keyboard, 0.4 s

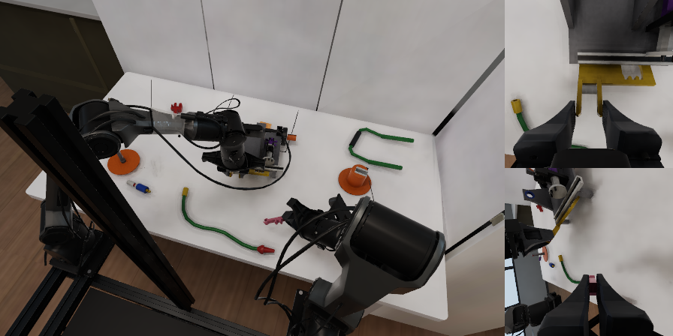R 91 702 342, -56 61 57, 52 79 -33, 9. L -47 709 483, 1 99 15, 99 1 -14, 32. Camera 799, 0 82 57, 100 0 0

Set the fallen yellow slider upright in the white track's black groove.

R> x9 L> d1 r3 w4 i1 x2
